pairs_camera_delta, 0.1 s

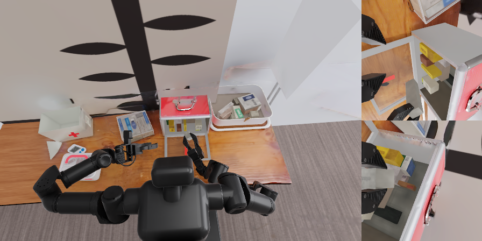R 48 102 1304, -32 -67 67, 88 -48 -6, 34. L -171 152 1277, 59 -6 80, 80 0 -59, 51. Camera 1357, -2 -51 -86

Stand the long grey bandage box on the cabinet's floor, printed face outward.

R: position x=+11 y=-29 z=+13 rotation rx=-8.1 ry=+0.3 rz=+12.2 grip=-6 | L: position x=-19 y=+15 z=-3 rotation rx=+12.0 ry=-8.0 rz=+5.5 grip=+2
